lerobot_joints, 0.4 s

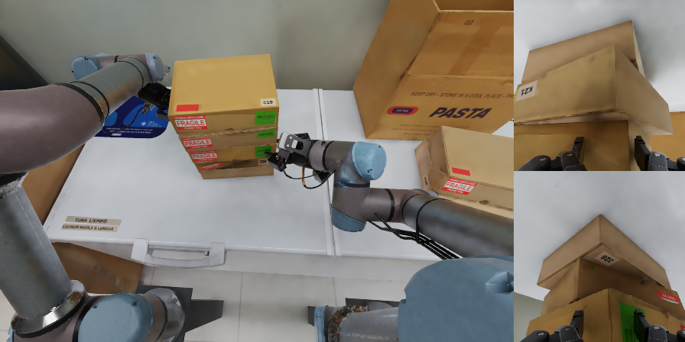R joints 90 -85 140 -184 -51 -37, 470 -2 182, 49 64 -59, -79 61 0, 55. L joints 96 -53 77 -75 -148 135, 610 281 179, -24 -88 -40, 96 -27 0, 56. Camera 63 12 769, 49 5 -87, 6 -100 -2
{"right_j1.pos": 90.1, "right_j2.pos": -85.1, "right_j3.pos": 140.0, "right_j4.pos": -184.0, "right_j5.pos": -50.5, "right_j6.pos": -37.2, "right_grip.pos": 63, "left_j1.pos": 96.5, "left_j2.pos": -52.6, "left_j3.pos": 77.0, "left_j4.pos": -75.3, "left_j5.pos": -147.8, "left_j6.pos": 134.6, "left_grip.pos": 63}

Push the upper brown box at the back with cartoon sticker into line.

{"right_j1.pos": 88.2, "right_j2.pos": -79.4, "right_j3.pos": 134.1, "right_j4.pos": -181.0, "right_j5.pos": -43.0, "right_j6.pos": -44.0, "right_grip.pos": 63, "left_j1.pos": 98.2, "left_j2.pos": -56.8, "left_j3.pos": 83.3, "left_j4.pos": -87.4, "left_j5.pos": -147.8, "left_j6.pos": 123.9, "left_grip.pos": 63}
